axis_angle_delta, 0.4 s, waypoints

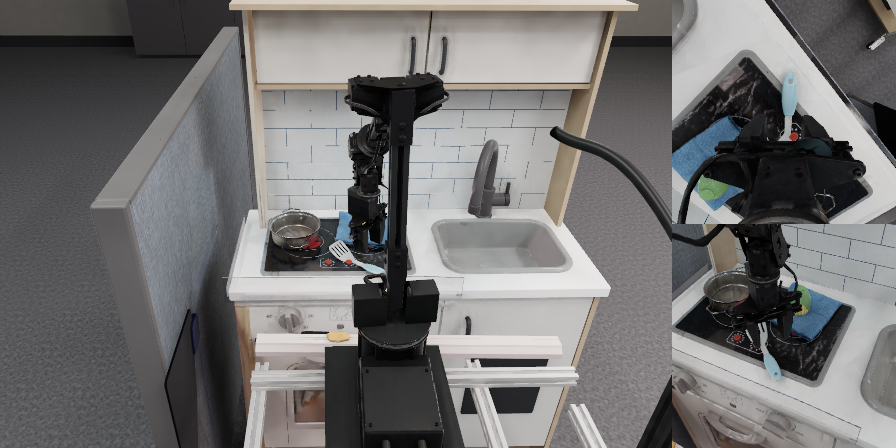R 249 19 60, -3 -3 -100, -77 64 0, 36. Camera -529 77 576, 85 0 -53, 0 -100 1

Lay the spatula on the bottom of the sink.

position: -1.4 -0.6 -1.0; rotation: 0.61 -0.37 -0.70 1.9; gripper: 3.6
